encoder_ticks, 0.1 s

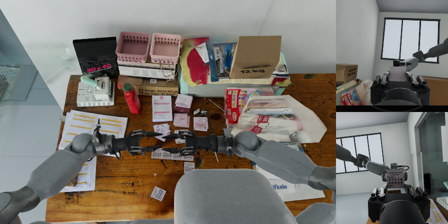R joints 2 32 -64 101 74 19 -44, 396 50 320, -1 100 1, 100 1 -9, 49. L joints 16 -26 40 -95 -77 -21 60, 397 68 344, 3 -99 17, -100 -2 8, 49. Camera -20 52 1297, 49 -1 -87, -1 -100 1
2073,2408,1320,3192,2894,2266,1550,49,2234,1754,2502,971,1177,1806,2731,49

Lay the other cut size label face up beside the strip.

2073,2408,1320,3192,2894,2266,1550,42,2234,1754,2502,971,1177,1806,2731,41
